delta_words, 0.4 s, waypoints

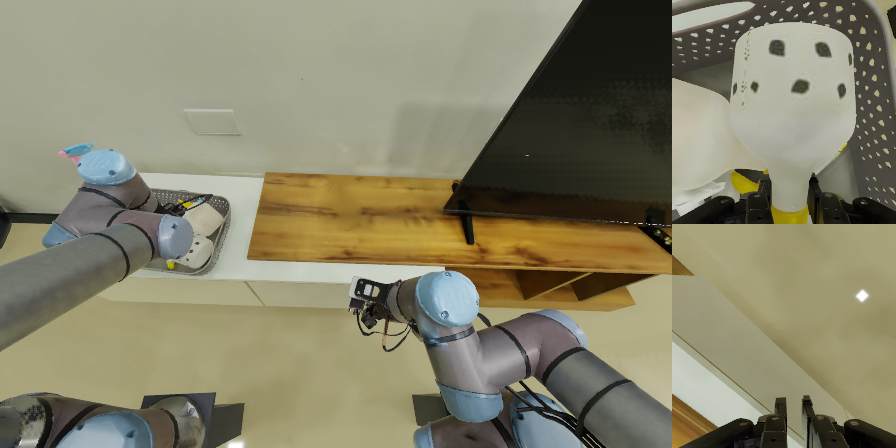R 106 656 177, -21 95 23, -73 1 -69, 14. L -459 670 364, -16 98 7, -38 1 -92, 30. Camera 1177, 2 85 53, 100 -2 0

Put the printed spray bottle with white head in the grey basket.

R close 1 L down 17 near 1 tipaway 0 open 12
